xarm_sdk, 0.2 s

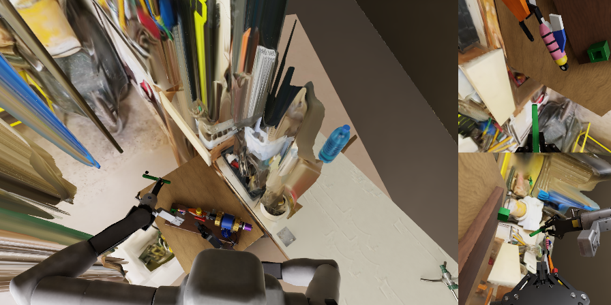R 294 151 68, 63 76 12, -31 11 94, 0. L 451 326 127, 78 4 -63, -52 59 -61, 11. Camera 37 12 1202, 47 2 -88, 5 -100 1
right.set_servo_cartesian([294.1, 150.7, 68.4, 82.8, 18.1, 138.0])
right.set_gripper_position(0)
left.set_servo_cartesian([451.4, 325.9, 127.1, -135.7, 28.7, -113.3])
left.set_gripper_position(129)

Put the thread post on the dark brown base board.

right.set_servo_cartesian([294.4, 150.5, 68.4, 82.8, 18.1, 138.0])
left.set_servo_cartesian([435.3, 321.7, 125.1, -136.8, 35.0, -120.4])
left.set_gripper_position(0)
